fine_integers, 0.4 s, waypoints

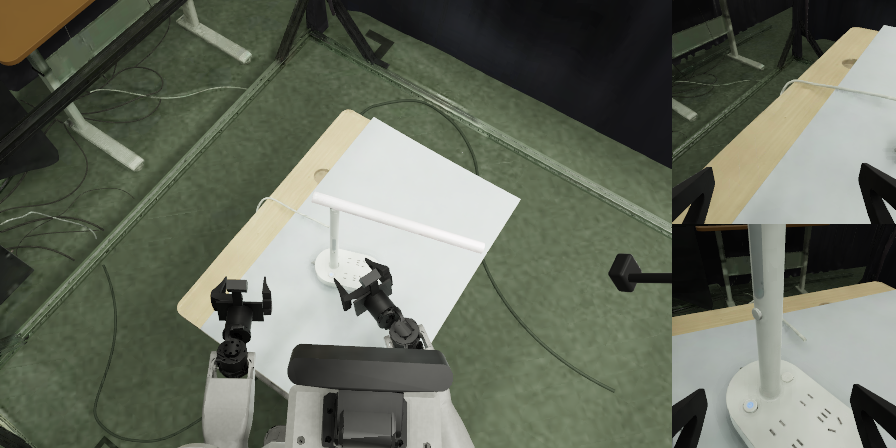R 494 4 116, 79 57 -24, 59 -81 1, 89. L 454 258 135, 93 3 -36, 2 -100 -2, 89. Camera 27 35 1374, 43 1 -90, 4 -100 1
49442,432,11631,-21033,-6881,-16570,8905,45354,25829,13463,-25635,-87,-17613,8920

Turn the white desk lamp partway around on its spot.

50199,1362,11242,-21147,-6780,-16494,8823,45348,25829,13456,-25636,-87,-17611,8915
